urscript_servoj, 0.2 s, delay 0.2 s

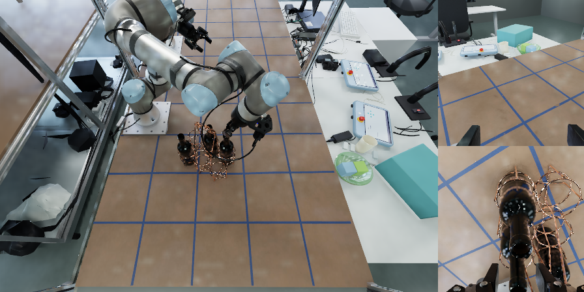R joints 47 -70 71 -68 -95 -12, 466 -643 289, -36 21 -91, -49 -87 -1, 43. L joints -137 -98 -131 23 105 -8, 366 -99 289, 79 -45 -43, -50 -87 0, 88. Camera 441 -1060 896, -1 49 -87, 100 0 -1
servoj([0.8178, -1.2223, 1.2313, -1.1784, -1.6495, -0.2128]) # right
rq_move(131) # right
servoj([-2.3926, -1.7043, -2.2909, 0.4038, 1.8255, -0.1358]) # left
rq_move(0) # left

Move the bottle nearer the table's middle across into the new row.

servoj([0.8153, -1.2216, 1.1334, -1.0821, -1.6509, -0.2153]) # right
rq_move(129) # right
